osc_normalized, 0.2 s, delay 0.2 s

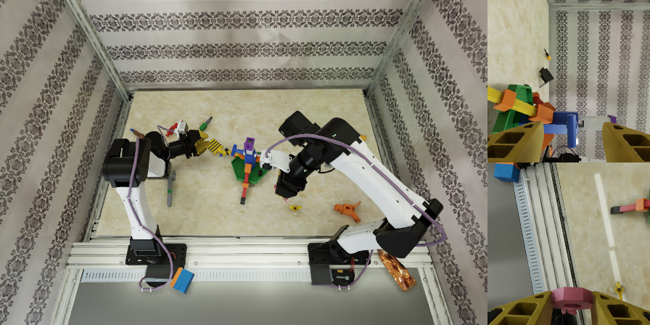R 128 -98 284, -13 43 -89, 94 -23 -25, 27. L 381 151 139, 32 -95 0, 0 0 100, 43. Camera -173 -11 966, 49 2 -87, 0 -100 -2

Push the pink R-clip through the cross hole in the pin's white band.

[0.271, 0.055, -0.066, 0.174, -0.143, -0.022, 1.00, 0.000, 0.000, 0.000, 0.000, 0.000, 0.000, 0.06]
